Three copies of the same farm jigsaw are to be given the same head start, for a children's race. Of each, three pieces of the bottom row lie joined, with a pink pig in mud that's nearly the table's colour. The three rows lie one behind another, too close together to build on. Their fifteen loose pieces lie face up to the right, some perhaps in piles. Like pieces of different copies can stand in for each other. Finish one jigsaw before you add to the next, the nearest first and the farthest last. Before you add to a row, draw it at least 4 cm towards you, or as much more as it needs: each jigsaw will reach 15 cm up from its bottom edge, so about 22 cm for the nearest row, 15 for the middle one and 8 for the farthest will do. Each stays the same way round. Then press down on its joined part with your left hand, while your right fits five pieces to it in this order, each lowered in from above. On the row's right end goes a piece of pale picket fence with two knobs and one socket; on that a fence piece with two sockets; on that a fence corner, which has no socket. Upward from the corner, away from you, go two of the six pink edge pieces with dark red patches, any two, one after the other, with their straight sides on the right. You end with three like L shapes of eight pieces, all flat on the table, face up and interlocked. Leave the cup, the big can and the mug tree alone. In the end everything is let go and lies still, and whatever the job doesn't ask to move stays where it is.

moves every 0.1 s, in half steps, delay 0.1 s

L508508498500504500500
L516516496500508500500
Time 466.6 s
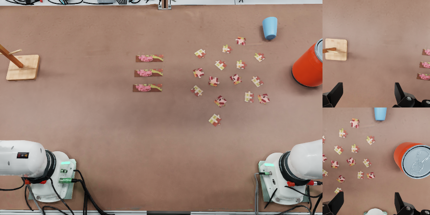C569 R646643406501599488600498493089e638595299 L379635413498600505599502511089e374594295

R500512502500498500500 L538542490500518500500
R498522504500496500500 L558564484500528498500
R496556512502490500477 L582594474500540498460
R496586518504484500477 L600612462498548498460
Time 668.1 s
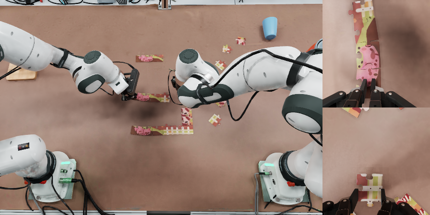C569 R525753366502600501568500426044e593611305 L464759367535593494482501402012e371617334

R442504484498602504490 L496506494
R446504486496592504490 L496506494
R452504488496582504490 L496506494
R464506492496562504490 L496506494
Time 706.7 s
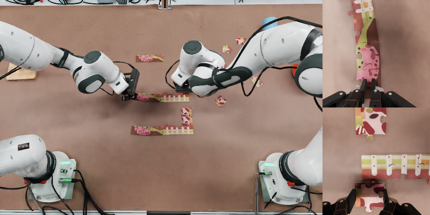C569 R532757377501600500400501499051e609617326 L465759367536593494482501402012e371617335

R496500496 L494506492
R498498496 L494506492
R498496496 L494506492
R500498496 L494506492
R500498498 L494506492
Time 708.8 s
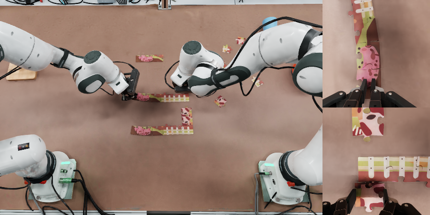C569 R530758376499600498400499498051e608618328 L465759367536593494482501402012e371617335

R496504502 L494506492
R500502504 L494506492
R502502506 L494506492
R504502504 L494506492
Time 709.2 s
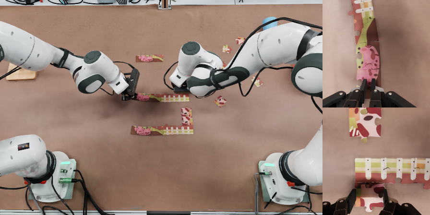C569 R529759376499600498400499498051e608619328 L465759367536593494482501402012e371617335

R504500504 L494506492
L494506492
L494506492
L494506492
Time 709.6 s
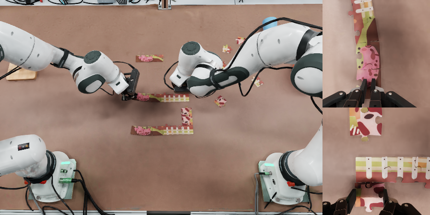C569 R529759376500600499400499498051e608619328 L465759367536593494482501402012e371617335

R502502500502500498514 L494506492
R502506500502500498505 L494506492
R500506500502500500505 L494506494
R500506500 L494506492
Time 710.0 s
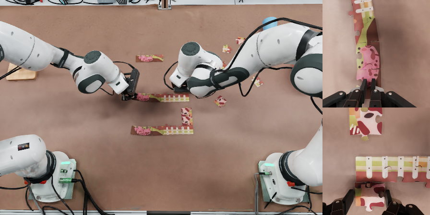C569 R530759377500600500400500498059e607619328 L465759367536593494482501402012e371617335

R500504498 L494506492
R500504498 L494506492
R498502498 L494506492
L494506492
R496500498 L494506492
R496500500 L494506492
R494500500 L494506492
R494500500 L494506492
R494500502 L494506492
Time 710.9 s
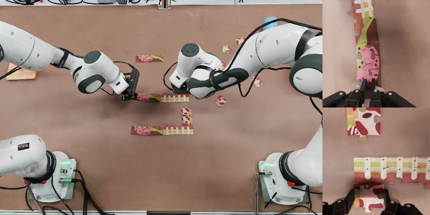C569 R529760376500600500400500498056e607619328 L465759367536593494482501402012e371617335

R496500502 L494506492
L494506494
L494506492
L494506492
L494506492
L494506492
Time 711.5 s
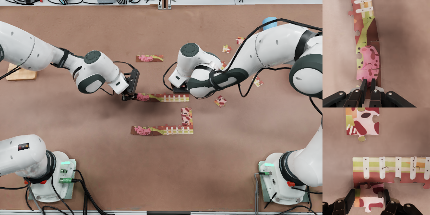C569 R528760377500600500400500498056e607619328 L465759367536593494482501402012e371617335

L494506492
L494506492
L494506492
L494506492
L494506492
L494506492
R500492498498500498507 L494506492
R500482498498500498507 L494506492
R506470496498506498507 L494506492
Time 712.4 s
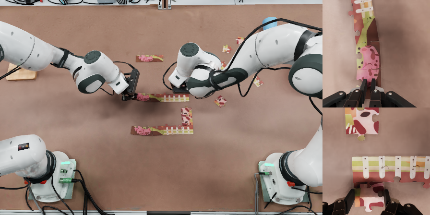C569 R528760377500600500400500498060e607620328 L465759367536593494482501402012e371617335

R510458494500514500500 L494506492
R528454486498534500500 L494506494
R544450480498552500500 L494506492
R566458468496572500500 L494506492
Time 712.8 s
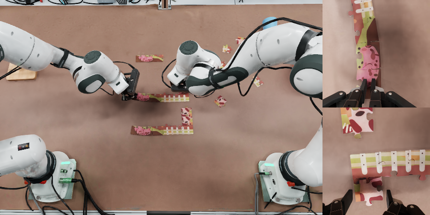C569 R528757378500600501400500508063e607618327 L465759367536593494482501402012e371617335

R584468460496588500500 L494506492
R596476456498598500500 L494506492
R598480454500604502500 L494506492
R596482454500606504500 L494506492
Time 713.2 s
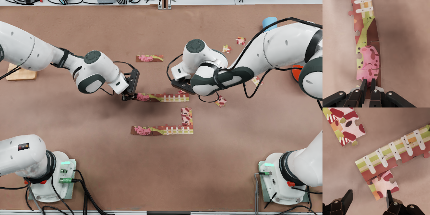C569 R536754376502600500413502549063e610613322 L465759367536593494482501402012e371617335

R594482454500606504500 L494506492
R594482454500606502500 L494506492
R592482456502606502500 L494506492
R590480456502606502500 L494506492
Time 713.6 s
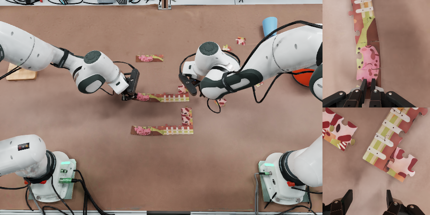C569 R548755372502600499451502587063e612608317 L465759367536593494482501402012e371617335

R588480454502606504500 L494506492
R588480454502606504500 L494506494
R590480456502608504500 L494506494
R590480456504608502500 L494506492
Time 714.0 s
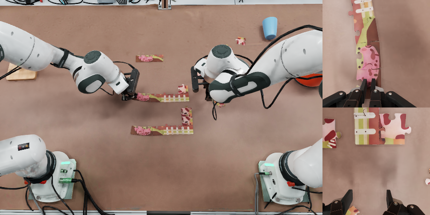C569 R559754368502600499503501600063e615604311 L465759367536593494482501402012e371617335

R588480458504606502500 L494506492
R580484458504596504500 L494506492
R570486460502586504500 L494506492
R556494466502564504500 L494506492
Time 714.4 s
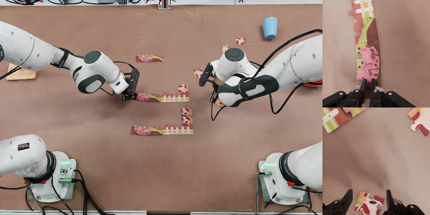C569 R570754364502600499552500586063e617601306 L465759367536593494482501402012e371617335

R542500472502548504500 L494506492
R526506478502530504500 L494506492
R516510482502518504500 L494506492
R510508484502510504500 L494506492
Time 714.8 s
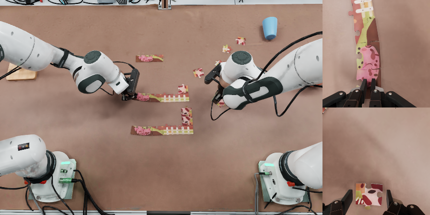C569 R576756362502600499569499572063e619600305 L465759367536593494482501402012e371617335

R508508486502506504500 L494506492
R508506488502506504500 L494506492
R508506490502506504500 L494506492
R508504490502504504500 L494506492
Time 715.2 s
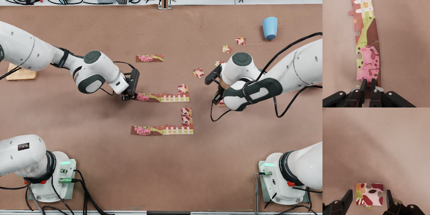C569 R576757362502600499571499571063e618600305 L465759367536593494482501402012e371617335

R510502490 L494506492
R510502488 L494506492
R510502488 L494506492
R508500490 L494506492
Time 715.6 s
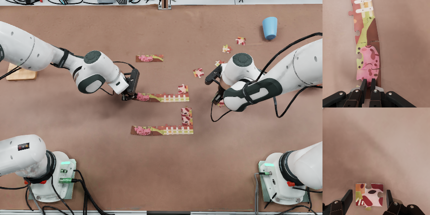C569 R576757361501600500571499570063e618600305 L465759367536593494482501402012e371617335

R506498492 L494506492
R502494496 L494506492
R502492498 L494506492
R502492500 L494506492
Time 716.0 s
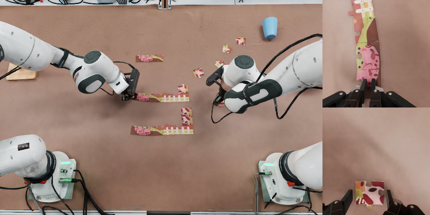C569 R577758360500600500573500569063e618600305 L465759367536593494482501402012e371617335

R502492500 L494506492
R502492500 L494506492
R502494500 L494506492
L494506492
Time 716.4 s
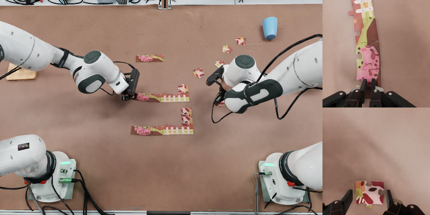C569 R577757360500600500572500569063e618600304 L465759367536593494482501402012e371617335

L494506492
L494506492
L494506492
L494506492
R500506500 L494506492
R500510498 L494506492
R500514500 L494506492
R500518500 L494506492
R500518500 L494506492
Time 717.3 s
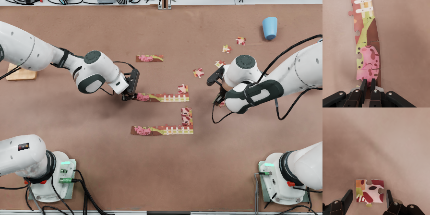C569 R577757360500600500572500570063e619599304 L465759367536593494482501402012e371617335

R498520502 L494506492
R496520502 L494506492
R494520504 L494506492
R494520504 L494506492
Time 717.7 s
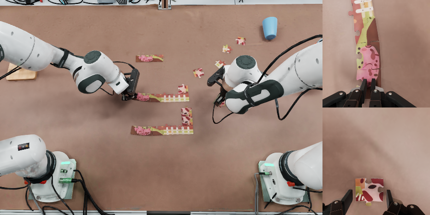C569 R578757360500600500572500570063e619599304 L465759367536593494482501402012e371617335

R494520506 L494506492
R494520506 L494506492
R492518506 L494506492
R492516506 L494506492
R494512506 L494506492
R494506508 L494506492
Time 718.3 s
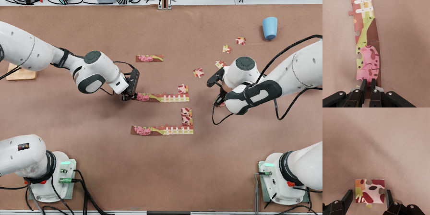C569 R577759359500600500572500570063e618600305 L465759367536593494482501402012e371617335

R496502508 L494506492
R496498508 L494506492
R498498506 L494506492
L494506492
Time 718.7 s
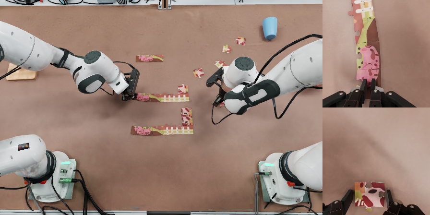C569 R577760360499600500572500570063e617601307 L465759367536593494482501402012e371617335

L494506492
L494506492
R502500496 L494506492
R502500496 L494506492
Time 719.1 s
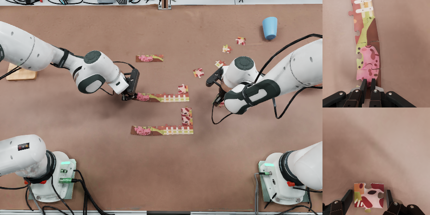C569 R577760361500600501571500570063e617601307 L465759367536593494482501402012e371617335

R502500496 L494506492
L494506492
L494506492
L494506492
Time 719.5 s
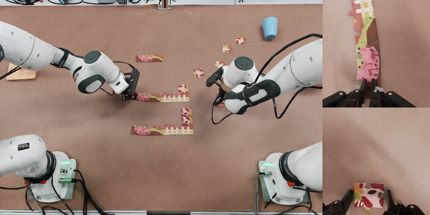C569 R577760360500600500572500570063e617601307 L465759367536593494482501402012e371617335

L494506492
L494506492
R500498500500500500477 L494506492
R500498500500500500477 L494506492
R500498500500500500478 L494506492
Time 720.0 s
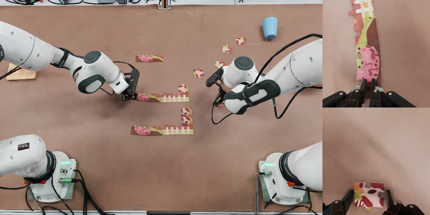C569 R577760360500600500572500570057e617601307 L465759367536593494482501402012e371617335

R500494498498500500489 L494506492
R500494498500502500489 L494506492
R500492500500502500489 L494506492
R500492500 L494506492
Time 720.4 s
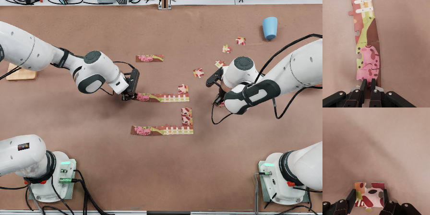C569 R577760360500600500572500570051e617601307 L465759367536593494482501402012e371617335

R500492500 L494506492
R500492500 L494506492
R500492500 L494506492
R500492500 L494506492
R500492500 L494506492
R500492500 L494506492
R498494500 L494506492
R500496500 L494506492
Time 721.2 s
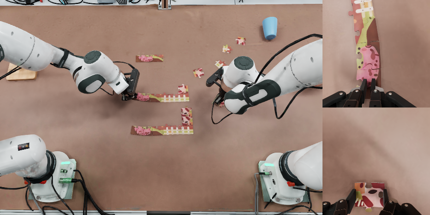C569 R577760360500600500572500569051e617601306 L465759367536593494482501402012e371617335

L494506492
L494506492
L494506492
L494506492
L494506492
L494506492
L494506492
L494506492
L494506492
R500494498 L494506492
R500488498 L494506492
R496476502500492500490 L494506492
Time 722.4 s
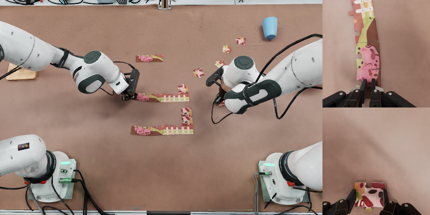C569 R577759360500600500572500569051e618600306 L465759367536593494482501402012e371617335

R490466506500486500490 L494506492
R478462516500464502490 L494506492
R466462528500444502490 L494506492
R450474542500422502490 L494506492
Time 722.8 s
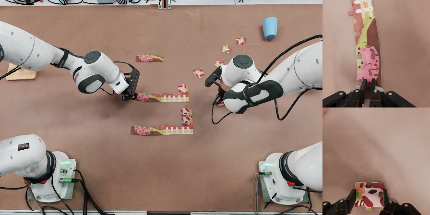C569 R575756360501600500565500576051e618599303 L465759367536593494482501402012e371617335

R436486552500406502490 L494506492
R428496558498396500490 L494506492
R424508562498390500490 L494506492
R422518566498388500490 L494506492
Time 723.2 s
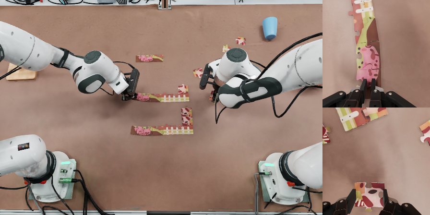C569 R566750364500600501526500597051e618599304 L465759367536593494482501402012e371617335

R420524568498386500490 L494506492
R420526568498386500490 L494506492
R418526568498386500490 L494506492
R416524568498386500490 L494506492
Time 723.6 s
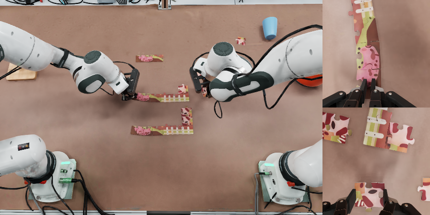C569 R556750370500600501469499595051e616603310 L465759367536593494482501402012e371617335

R416522568498386500490 L494506492
R416522568498386500490 L494506492
R416522568498386500490 L494506492
R418522566498390500490 L494506492
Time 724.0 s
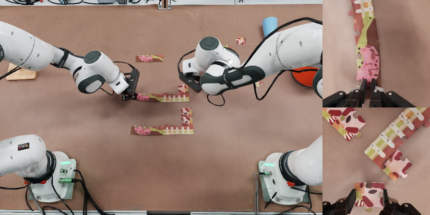C569 R544750377501600501422500563051e613609318 L465759367536593494482501402012e371617335

R420524566496394500490 L494506492
R432524558496410502490 L494506492
R442524554496424502490 L494506492
R460526544498448502490 L494506492
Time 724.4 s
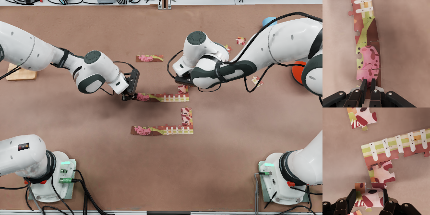C569 R534750383501600500402501518051e611615325 L465759367536593494482501402012e371617335

R474526534498466502490 L494506492
R484530526500480502490 L494506492
R490532520500486500490 L494506492
R494534518500490500490 L494506492
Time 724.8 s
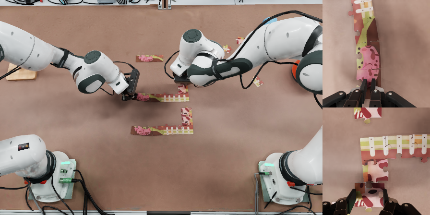C569 R531752386501600500400501502051e611618329 L465759367536593494482501402012e371617335

R492536518498492502490 L494506492
R492534518498492502490 L494506492
R490532520500494502490 L494506492
R492528520500494502490 L494506492
